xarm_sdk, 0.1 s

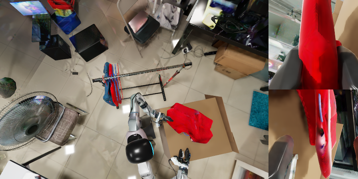R 309 -131 222, 50 75 -43, 45 20 87, 51. L 285 80 154, 79 -61 2, -23 -33 -92, 22. Camera 18 209 1222, 4 18 -98, 97 -23 0
right.set_servo_cartesian([309.1, -131.4, 222.2, 116.3, -13.5, 139.6])
right.set_gripper_position(572)
left.set_servo_cartesian([285.2, 79.9, 153.7, -88.7, -23.4, -128.4])
left.set_gripper_position(251)

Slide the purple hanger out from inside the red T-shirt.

right.set_servo_cartesian([315.0, -122.1, 223.7, 117.7, -7.8, 140.0])
right.set_gripper_position(562)
left.set_servo_cartesian([281.9, 78.4, 149.4, -89.3, -23.9, -128.2])
left.set_gripper_position(0)
